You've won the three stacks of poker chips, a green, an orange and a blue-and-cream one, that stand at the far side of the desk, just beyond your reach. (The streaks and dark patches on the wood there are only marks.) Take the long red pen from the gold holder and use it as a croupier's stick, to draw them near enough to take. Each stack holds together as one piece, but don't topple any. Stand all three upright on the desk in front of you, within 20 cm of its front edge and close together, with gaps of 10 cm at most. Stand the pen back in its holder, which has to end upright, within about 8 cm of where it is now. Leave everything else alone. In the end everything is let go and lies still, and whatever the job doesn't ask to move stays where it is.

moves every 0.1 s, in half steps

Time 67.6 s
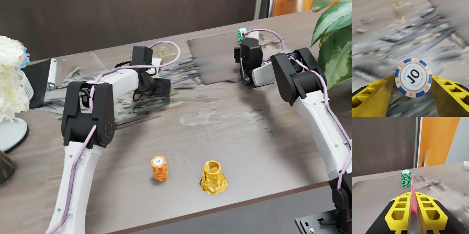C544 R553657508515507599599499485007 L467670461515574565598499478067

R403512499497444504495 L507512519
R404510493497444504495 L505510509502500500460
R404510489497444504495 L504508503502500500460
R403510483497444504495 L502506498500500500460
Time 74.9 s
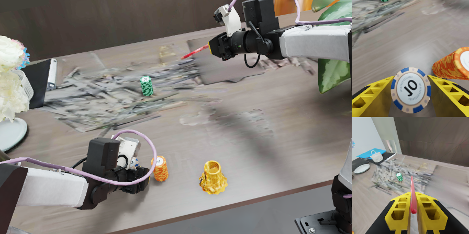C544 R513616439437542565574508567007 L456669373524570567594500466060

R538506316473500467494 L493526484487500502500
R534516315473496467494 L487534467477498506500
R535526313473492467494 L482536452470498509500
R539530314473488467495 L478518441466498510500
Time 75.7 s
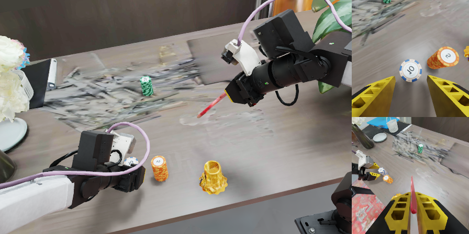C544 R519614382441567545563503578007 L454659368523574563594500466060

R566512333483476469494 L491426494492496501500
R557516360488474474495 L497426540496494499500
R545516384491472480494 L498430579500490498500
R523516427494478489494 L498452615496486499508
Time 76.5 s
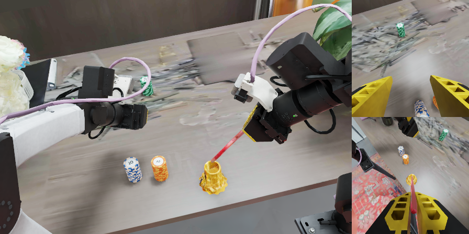C544 R524616356441575529545501589007 L455639402517570569597500476072

R505504493 L482526647490486500500
R507502493 L486538638490488500500
R507502495 L485550631488490500500
R507504495 L487562622486490502500
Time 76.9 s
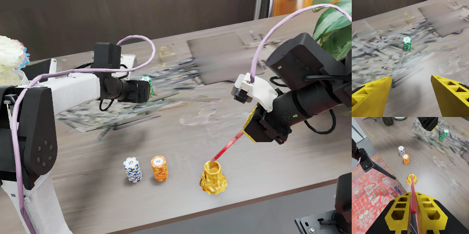C544 R523616356441576529544501590007 L454641428514570570598500481074

R507504495 L490568616484492501500
R505504495 L494574603484494501500
R505502497 L496576593484494501500
L495574566484496501500
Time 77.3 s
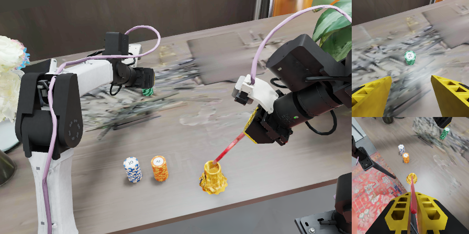C544 R524617355442576528544500590007 L456646448513569571598500482074

L494568548484496501500
L491562529486496502500
L490556523488496500500
L488554510486496500500
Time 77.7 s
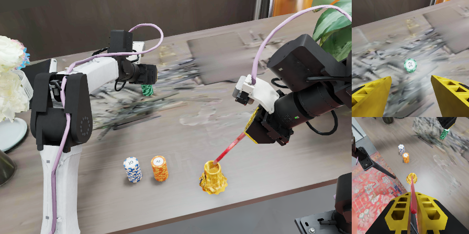C544 R524617355442576528544500590007 L457648454513569572598500482074

L486552502486496502500
L485550495486496502500
L485550493484496501500
L485550493484496501500
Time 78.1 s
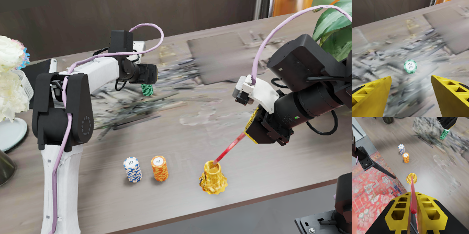C544 R524617355442576528544500590007 L457649455513569571598500482074

L485550493484496501500
L485548491486496500500
L489536492490498500500
L497516495
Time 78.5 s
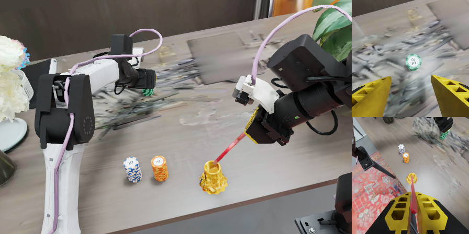C544 R524617355442576528544500590007 L455655454511573567599500483074

hold
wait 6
R491504505498500500494 L507510509
R484508507498502498494 L509522520504500499500
R476518512495500491494 L512546535502500500500
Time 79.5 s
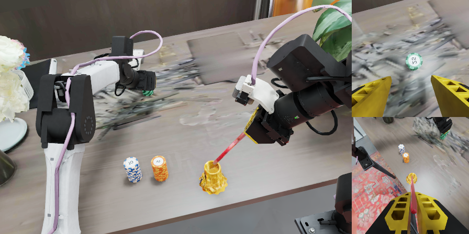C544 R524617355442577528544500590007 L455658455511574566599499484074

R469524515494502489494 L514560545
R465530516493502484494 L513556551504502499492
R465524516492500486494 L514548547504502499492
R464518518494502489494 L513526541506502499495
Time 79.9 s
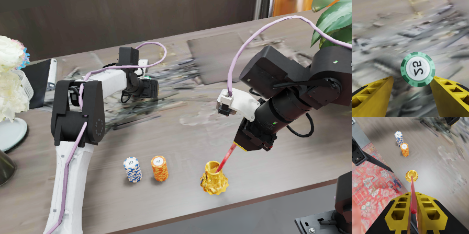C544 R520627357454586523544500590007 L456671460511575565599499484067

R465512516495502491494 L510508536508500499500
R465512516495500491495 L508494524506500499460
R465514516493500491494 L507486517506500499460
R469508515495502493494 L506486511506500501460
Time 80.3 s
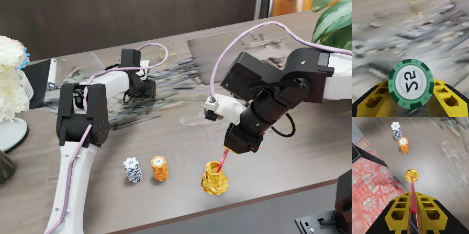C544 R516632359461590519544499590007 L456673463511575565599499484039

R473504514497500495494 L504486511506500501462
R478500510498500498494 L505486509506502501462
R478498510498500498494 L505486509504502501462
R483498507 L506472511508502499490
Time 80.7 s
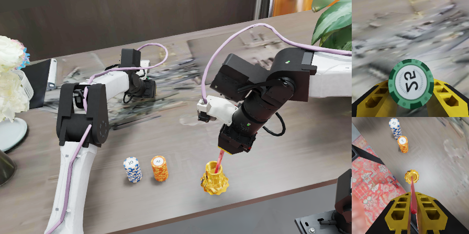C544 R514633360464591518544499590007 L456673463511575565599499484039

R487498506 L506456513511500498490
R493498503500500500540 L505428507514500498490
R493498503500500500540 L504400501517500497490
R493498503500500500527 L500380464514502498490
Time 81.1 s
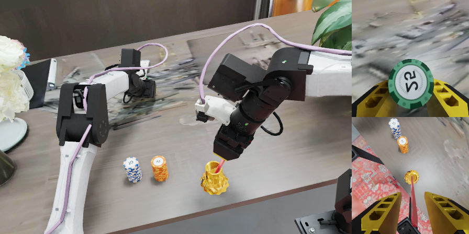C544 R513634360465592518544499590045 L456673462511575565599499484039

R493498503 L496360430513502498490
R496478501503500507500 L502338397513504498490
R498460502506500513500 L514324387517506497490
R504426499512500526500 L532330376519510497490
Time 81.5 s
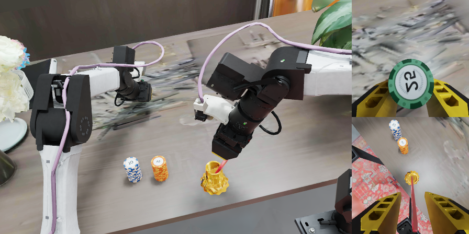C544 R512632361463591519544499590045 L455660442512579561598499482039

R511398494516500535500 L543348369517514497490
R524400514516510535500 L548374362515516497490
R533418534513518529500 L544396353513518498490
R551460568508534514500 L535416346511518498490
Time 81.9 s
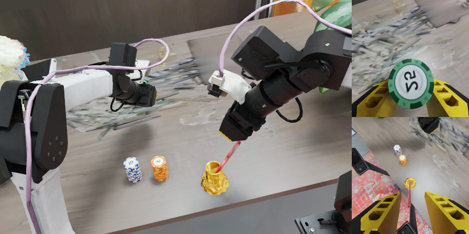C544 R516618364449582528549500587045 L463645419518577561596499473039

R562486588503542505500 L528428340511518498490
R554494574502536500500 L518446339511518496490
R542494552502526502500 L512460338511518496490
R521494522502512502500 L502484338511518496490
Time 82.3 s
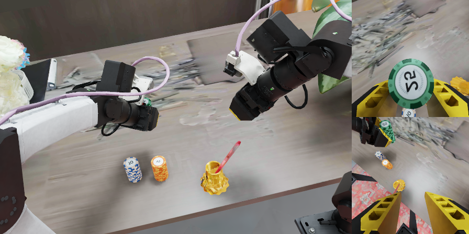C544 R524617376456581538566500575045 L467640391525577559593499463039

R509494508 L497500341509518495490
R504494501 L494520351511520496490
R502494498 L492528361513520494490
R502496498 L496540394518516491490
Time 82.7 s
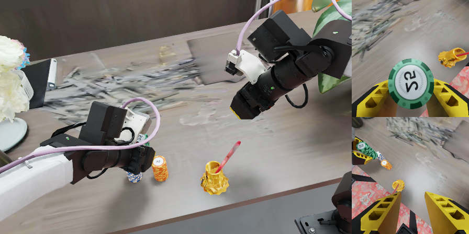C544 R525617377456581539566500575045 L465646365532575558588499453039

R502494498 L501544425522514488490
R502496498 L504546468520508489490
R502496498 L507542497518504489490
L505532507514500492490
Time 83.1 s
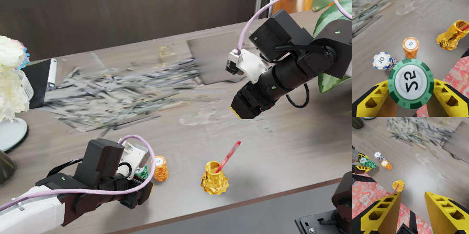C544 R525617377455580539566500575045 L464659355534575556586499448039

L502528502507500495490
L503510505507500495490
L505496507509500493490
L508486512511500494490
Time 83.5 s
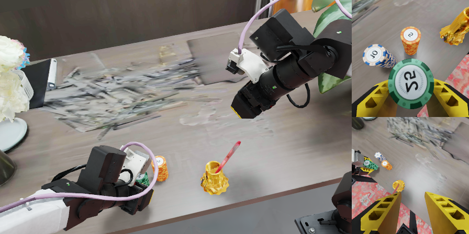C544 R525616377455580539566500575045 L463663354534577554586499448039

L508484512512500492490
L507486509511500494490
L507486509511500494490
L505486507509500493490
